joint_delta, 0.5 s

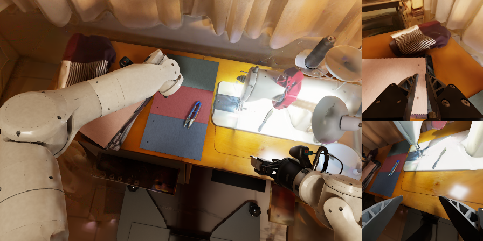R joints -120 -44 97 -134 89 49 -31, 325 -183 68, 52 40 -76, 12 -91 -40, 82. L joints 8 -62 16 -71 -143 -26 84, 545 268 64, 30 57 -76, 88 -47 0, 15. Camera 117 32 800, 39 5 -92, 11 -99 -1

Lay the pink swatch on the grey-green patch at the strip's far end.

R630542356507556449374500 L475480551520445484475499
